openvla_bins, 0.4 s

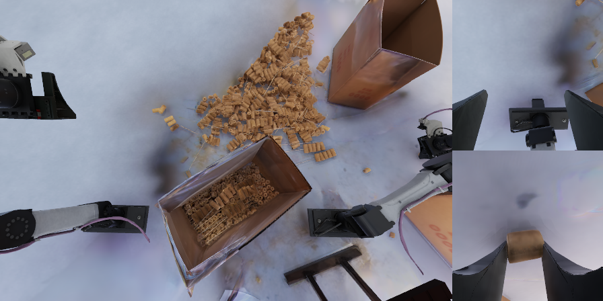R 920 19 836, 17 15 97, 94 -32 -11, 37. L -445 -98 468, 3 -18 98, 100 4 -2, 87. Camera 830, -1 -28 -96

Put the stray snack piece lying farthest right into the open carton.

128 123 114 128 129 128 99 128 128 128 128 128 128 255
